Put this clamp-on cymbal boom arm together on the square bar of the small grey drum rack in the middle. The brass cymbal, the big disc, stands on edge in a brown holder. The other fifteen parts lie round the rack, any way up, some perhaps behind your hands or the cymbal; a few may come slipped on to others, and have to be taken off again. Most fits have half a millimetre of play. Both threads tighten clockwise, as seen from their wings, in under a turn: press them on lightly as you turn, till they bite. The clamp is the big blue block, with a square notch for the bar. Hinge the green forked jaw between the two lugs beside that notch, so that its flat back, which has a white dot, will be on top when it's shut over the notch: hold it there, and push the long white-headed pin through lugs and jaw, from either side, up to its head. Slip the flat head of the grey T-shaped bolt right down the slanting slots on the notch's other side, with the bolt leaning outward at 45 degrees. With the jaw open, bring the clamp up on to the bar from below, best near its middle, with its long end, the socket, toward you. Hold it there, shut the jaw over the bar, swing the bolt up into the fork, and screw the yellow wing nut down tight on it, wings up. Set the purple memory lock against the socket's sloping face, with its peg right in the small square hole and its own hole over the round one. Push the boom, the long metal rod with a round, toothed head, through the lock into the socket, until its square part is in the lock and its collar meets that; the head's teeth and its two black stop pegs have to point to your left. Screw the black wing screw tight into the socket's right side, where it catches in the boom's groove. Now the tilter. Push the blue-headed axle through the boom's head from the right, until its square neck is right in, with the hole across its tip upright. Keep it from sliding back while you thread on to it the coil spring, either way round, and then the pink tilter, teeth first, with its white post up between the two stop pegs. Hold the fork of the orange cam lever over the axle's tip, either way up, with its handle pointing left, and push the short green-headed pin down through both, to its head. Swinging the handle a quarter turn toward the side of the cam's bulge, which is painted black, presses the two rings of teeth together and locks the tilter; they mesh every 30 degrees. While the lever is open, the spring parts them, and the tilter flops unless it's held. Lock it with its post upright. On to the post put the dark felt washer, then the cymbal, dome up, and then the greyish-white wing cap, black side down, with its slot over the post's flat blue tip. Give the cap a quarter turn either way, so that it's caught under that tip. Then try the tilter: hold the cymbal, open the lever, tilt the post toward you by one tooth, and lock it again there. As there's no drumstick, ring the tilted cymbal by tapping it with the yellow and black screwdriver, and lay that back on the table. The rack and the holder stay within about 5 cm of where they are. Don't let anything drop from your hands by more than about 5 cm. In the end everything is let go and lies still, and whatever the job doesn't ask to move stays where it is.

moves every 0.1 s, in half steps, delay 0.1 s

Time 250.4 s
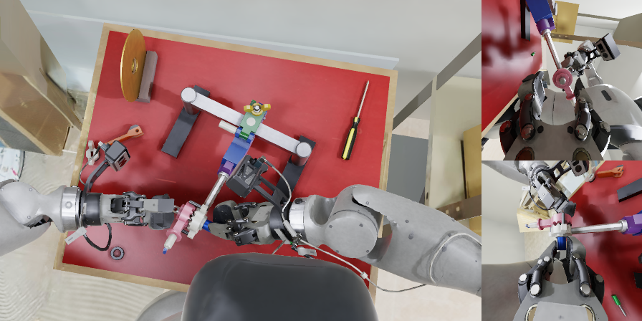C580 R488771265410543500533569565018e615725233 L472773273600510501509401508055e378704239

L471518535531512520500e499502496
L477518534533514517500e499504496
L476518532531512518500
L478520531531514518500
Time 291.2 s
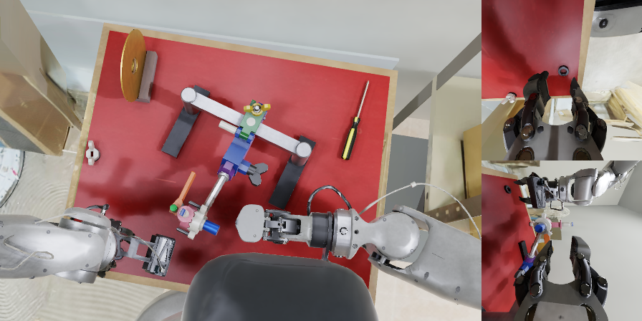C580 R499759266400501507499400500035e623722223 L442802255503600501475501403038e383686250

R499502496 L495512495501494504500
L497510495
L495506495
L496504499
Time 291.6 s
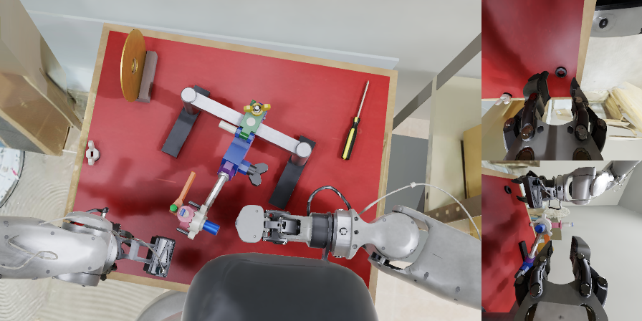C580 R499759265400501507499400500035e623722223 L442804254501600501478501403038e384688251

hold
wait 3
L500510498
L502520500
L502514500
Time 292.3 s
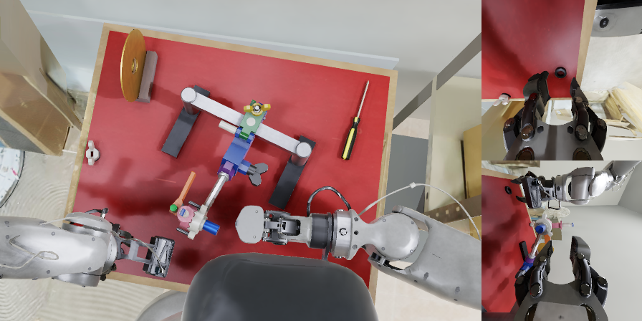C580 R499759265400501507499400501035e623722223 L441806254501600501478501402038e384688252

L502512500498500500500
L502514502
L502516502
L502514500
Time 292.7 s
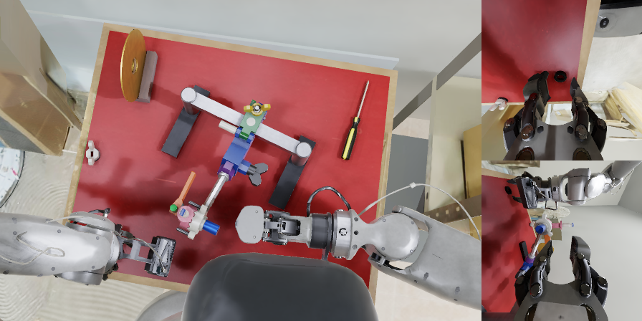C580 R499759265400501507499400501035e623722223 L442809254500600500478501402038e386690254

L500514500
L500514502
L500510502
L502504502
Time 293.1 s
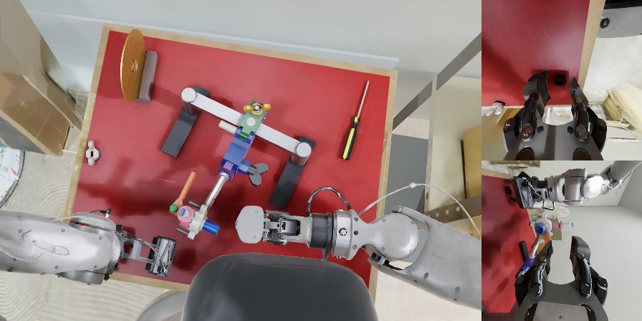C580 R499759265400501507499400501035e623722223 L441812254500600500478500402038e387691256

hold
hold
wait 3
L500500500500500500462
L500500500500500500462
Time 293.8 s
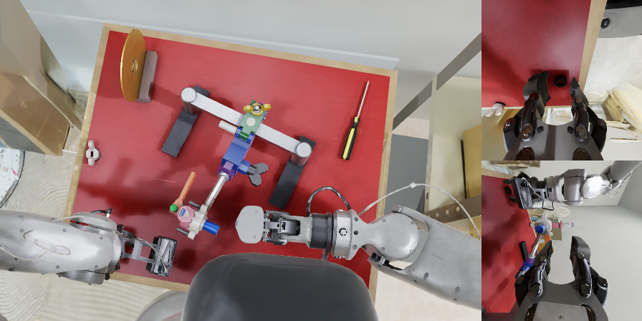C580 R499759265400501507499400501035e623722223 L442812254500600500478500402032e388691256

L500500500500500500475
L500500500500500500478
L500500500500500500478
L500500500500500500478
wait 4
L498474500
L495450503500498500490
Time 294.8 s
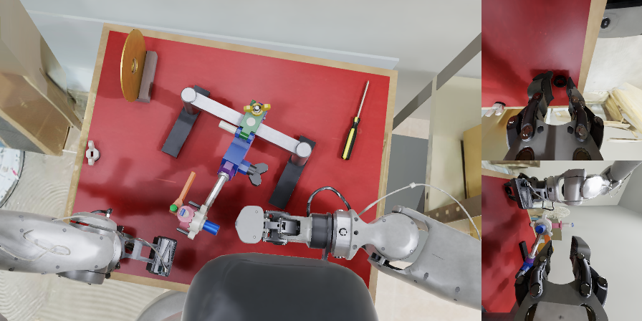C580 R499759265400501507499400501035e623722223 L442811254500600500478500402023e387691255

L482424518500486498490
L469410534502478498490
L481402551503474497490
L500402557503472495490e465508418
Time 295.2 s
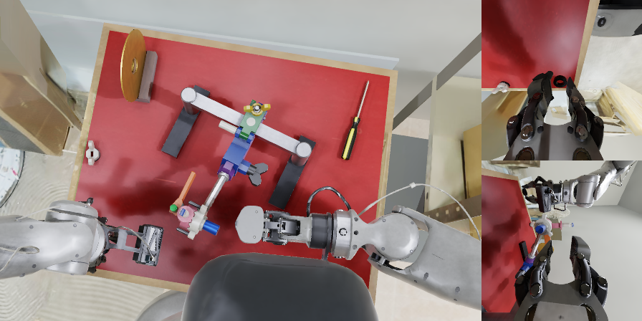C580 R499759265400501507499400501035e623722223 L437796257500600498487498401023e378686241

L524402560505474495490e486502464
L538404553505476495490
L553406544503480495490
L559408536503482497490
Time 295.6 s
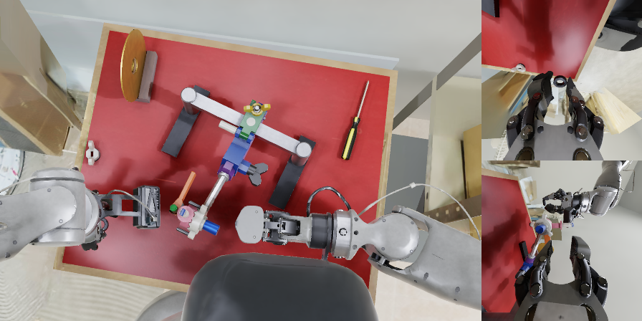C580 R499759265400501507499400501035e623722223 L442777266503600499507499400023e376684235

L567412526504484499490
L573416516504486499490
L579422505502488498490
L582428502502488498490
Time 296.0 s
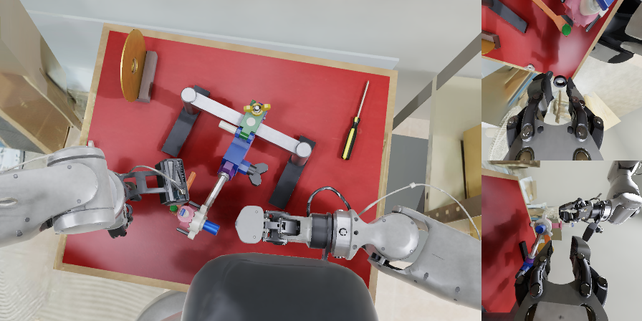C580 R499759265400501507499400501035e623722223 L456760270505600500521499402023e383674245

L586434499502488500490
L589436496502490500490
L561462499502494500490
L531488501
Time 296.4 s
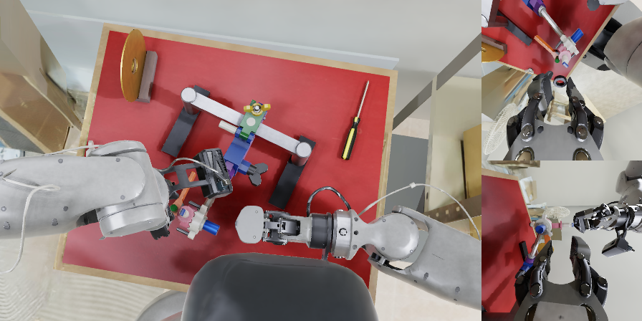C580 R499759265400501507499400501035e623722223 L472748269506600500530498405023e394664255

L516502498
L516502497500498500490
L514502499
L514502499
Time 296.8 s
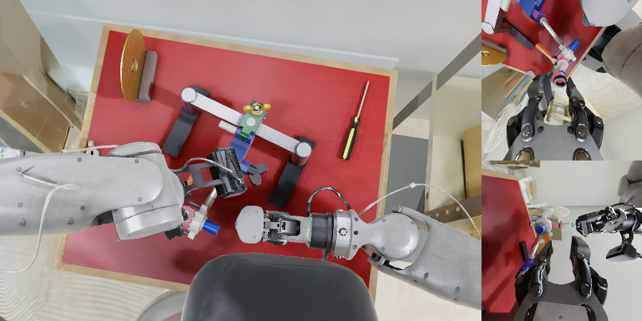C580 R499759265400501507499400501035e623722223 L476747269506600501531499405023e398662258

L510502498
L503502497
hold
hold
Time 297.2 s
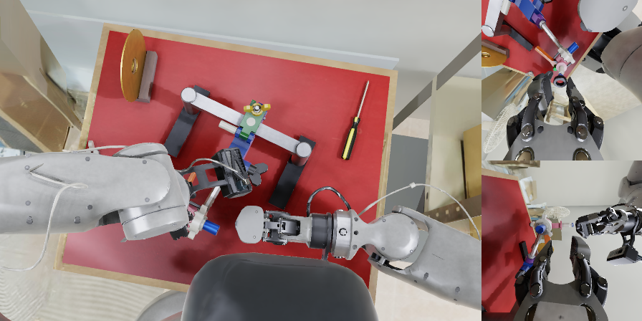C580 R499759265400501507499400501035e623722223 L478748269506600501532499405023e400661260

hold
L502504500502498502490
L505508497503496505490
L503510497
L502510498
L500512500
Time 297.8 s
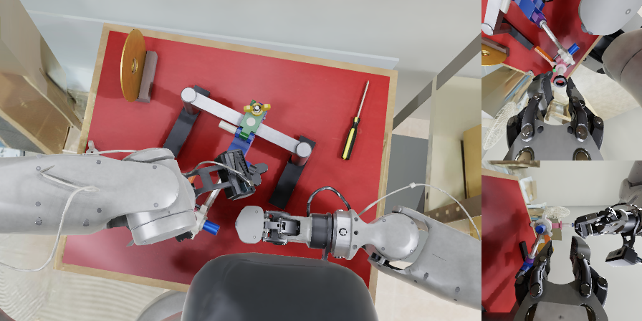C580 R499759265400501507499400501035e623722223 L479749269504600503533501406023e402660261

L500514500
L500514500
L500516500
L498510500
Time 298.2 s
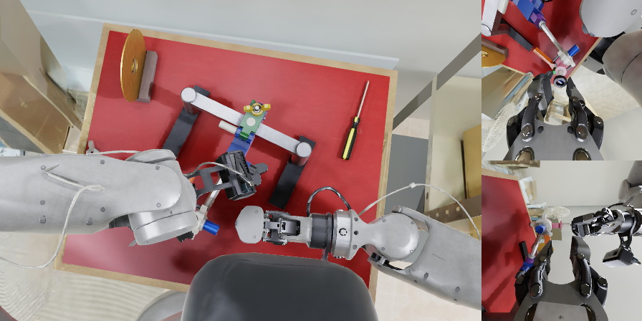C580 R499759265400501507499400501035e623722223 L479752269504600503533501406023e403661262

L498510498
L500512500
L500510498
L498506498
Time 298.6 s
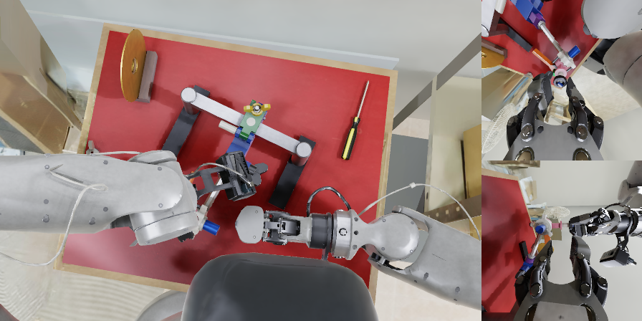C580 R499759265400501507499400501035e623722223 L479754269504600503533501406023e403662263

hold
hold
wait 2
L500508500
L500512500
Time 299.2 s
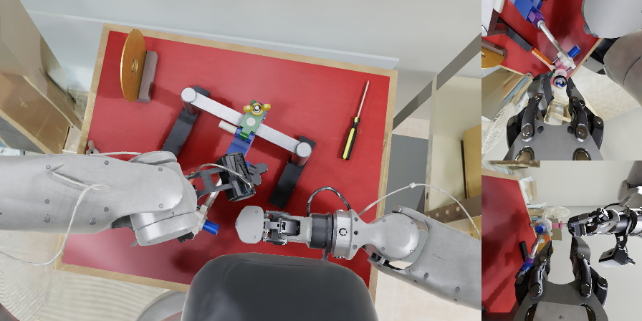C580 R499759265400501507499400501035e623722223 L479754269504600503533501406023e403662263

L500514500
L500514500
L500516500
L500516500
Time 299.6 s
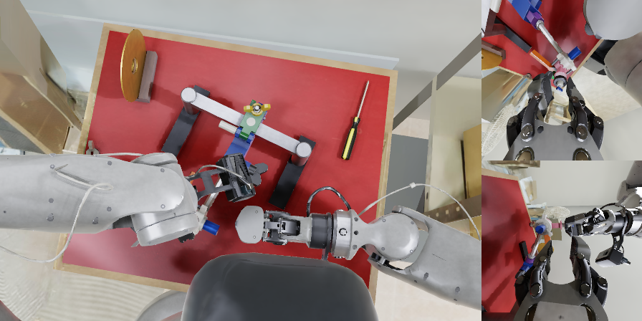C580 R499759265400501507499400501035e623722223 L479757269504600503533501406023e404663264

L500510500
hold
hold
hold
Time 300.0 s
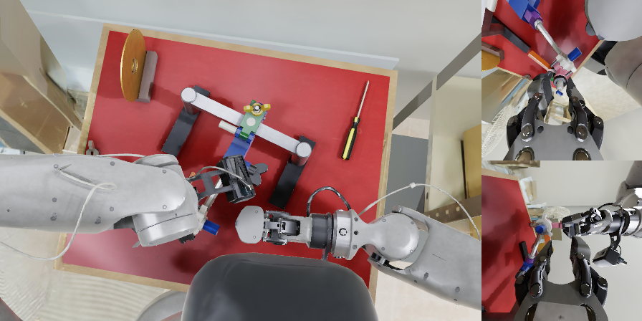C580 R499759265400501507499400501035e623722223 L479759268504600502533501406023e405664265

hold
hold
L500500500500500500514
L500500500500500500512
L500500500500500500510
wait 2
